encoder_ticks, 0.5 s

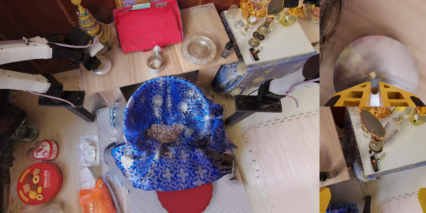R joints -12 77 97 -83 -5 -10, 278 -510 305, 46 0 -89, 0 -100 0, 94. L joints -43 65 29 -31 0 0, 172 304 45, 29 -27 -92, -68 -73 0, 7. Camera -298 -14 816, 32 1 -95, 3 -100 0
1913,2927,3154,1102,1995,1932,94,1555,2785,2377,1696,2053,2046,7

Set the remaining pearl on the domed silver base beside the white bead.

1913,2927,3154,1102,1995,1932,94,1555,2788,2377,1702,2053,2046,46
